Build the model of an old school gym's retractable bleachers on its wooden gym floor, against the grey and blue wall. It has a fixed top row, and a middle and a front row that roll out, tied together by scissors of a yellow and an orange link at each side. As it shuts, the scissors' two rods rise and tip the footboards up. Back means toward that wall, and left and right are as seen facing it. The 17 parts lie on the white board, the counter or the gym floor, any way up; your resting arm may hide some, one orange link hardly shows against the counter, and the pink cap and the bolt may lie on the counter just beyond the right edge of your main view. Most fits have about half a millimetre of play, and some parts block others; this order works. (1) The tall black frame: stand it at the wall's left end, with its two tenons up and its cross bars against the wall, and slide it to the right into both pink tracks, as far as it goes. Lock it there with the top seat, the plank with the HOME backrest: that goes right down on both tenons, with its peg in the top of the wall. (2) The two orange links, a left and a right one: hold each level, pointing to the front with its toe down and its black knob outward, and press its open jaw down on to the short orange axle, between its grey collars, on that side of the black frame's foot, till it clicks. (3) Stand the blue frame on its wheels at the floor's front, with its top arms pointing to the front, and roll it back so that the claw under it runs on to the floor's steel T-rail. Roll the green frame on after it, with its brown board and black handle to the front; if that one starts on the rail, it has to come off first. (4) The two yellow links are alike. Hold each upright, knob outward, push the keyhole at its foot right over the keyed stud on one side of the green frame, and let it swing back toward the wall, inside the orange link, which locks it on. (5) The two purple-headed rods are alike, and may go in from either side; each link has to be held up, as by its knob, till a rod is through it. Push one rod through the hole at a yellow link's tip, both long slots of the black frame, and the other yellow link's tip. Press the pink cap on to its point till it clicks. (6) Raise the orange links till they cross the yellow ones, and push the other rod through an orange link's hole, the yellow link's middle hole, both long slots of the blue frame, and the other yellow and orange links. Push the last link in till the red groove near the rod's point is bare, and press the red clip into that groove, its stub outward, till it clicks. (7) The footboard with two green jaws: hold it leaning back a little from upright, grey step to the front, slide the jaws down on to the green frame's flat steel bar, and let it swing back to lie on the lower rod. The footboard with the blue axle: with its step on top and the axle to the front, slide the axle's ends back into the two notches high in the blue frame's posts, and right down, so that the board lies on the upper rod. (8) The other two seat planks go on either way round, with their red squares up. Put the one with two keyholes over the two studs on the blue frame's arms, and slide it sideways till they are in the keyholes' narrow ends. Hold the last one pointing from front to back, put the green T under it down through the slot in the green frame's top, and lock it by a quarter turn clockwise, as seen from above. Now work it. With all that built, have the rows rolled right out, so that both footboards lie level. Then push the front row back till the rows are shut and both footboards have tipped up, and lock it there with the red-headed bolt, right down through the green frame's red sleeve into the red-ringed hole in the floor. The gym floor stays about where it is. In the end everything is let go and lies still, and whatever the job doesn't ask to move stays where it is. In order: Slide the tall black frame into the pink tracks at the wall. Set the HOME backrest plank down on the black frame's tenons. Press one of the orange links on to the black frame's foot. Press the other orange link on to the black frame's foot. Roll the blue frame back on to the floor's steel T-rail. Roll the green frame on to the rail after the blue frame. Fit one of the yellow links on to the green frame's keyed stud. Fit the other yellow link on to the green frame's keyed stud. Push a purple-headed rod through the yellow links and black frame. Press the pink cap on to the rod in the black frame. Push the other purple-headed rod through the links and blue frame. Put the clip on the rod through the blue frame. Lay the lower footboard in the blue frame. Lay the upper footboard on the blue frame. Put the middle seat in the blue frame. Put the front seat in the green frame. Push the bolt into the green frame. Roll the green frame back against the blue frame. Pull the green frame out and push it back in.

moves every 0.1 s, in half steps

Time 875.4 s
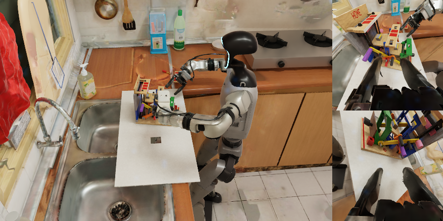C539 R507712554439548437424443530044e582688580 L494693494482543589598510515039e541664431

R502498541526496489500 L490508490528492506500
R504498545527496488500 L488512486528490503500
R499498534518500493500 L489504492519492504500
R501496533518500493500 L490506490518492503500
R502496534518500493500 L492512487518490503500
